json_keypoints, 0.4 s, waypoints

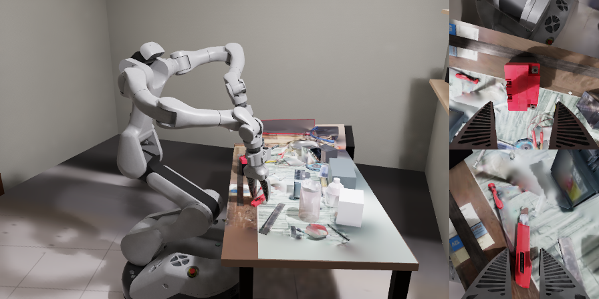R 577 -138 27, 7 25 -97, 97 -26 1, 58. L 464 162 116, 27 16 -95, -52 86 0, 119. Camera 972 -1666 815, -32 88 -34, 94 34 0
{"right": {"points": [567.6, -167.0, 143.1, 538.9, -127.5, 26.8, 614.1, -147.6, 27.4]}, "left": {"points": [431.4, 143.1, 229.8, 427.8, 221.7, 115.5, 499.5, 102.3, 116.0]}}

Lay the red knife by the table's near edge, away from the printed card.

{"right": {"points": [567.8, -165.3, 135.7, 558.2, -130.8, 19.5, 594.9, -141.3, 19.7]}, "left": {"points": [431.7, 143.0, 230.0, 428.0, 221.4, 115.7, 499.7, 102.5, 116.2]}}
